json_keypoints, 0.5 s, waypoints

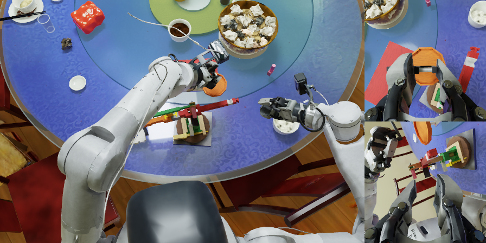R 449 -271 280, 44 76 -47, -25 -40 -88, 25. L 557 -126 285, 42 -65 -63, -87 -49 -8, 30. Camera 58 -22 1139, 36 1 -93, 1 -100 -1
{"right": {"points": [396.0, -362.1, 336.5, 454.5, -261.4, 299.6, 442.9, -279.6, 259.7]}, "left": {"points": [506.9, -48.2, 361.0, 535.8, -138.5, 283.3, 579.1, -114.2, 287.1]}}

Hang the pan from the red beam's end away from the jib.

{"right": {"points": [400.2, -372.1, 332.7, 458.8, -271.6, 295.2, 446.5, -290.4, 254.5]}, "left": {"points": [498.6, -102.8, 346.7, 531.9, -187.4, 267.8, 550.2, -179.4, 269.4]}}
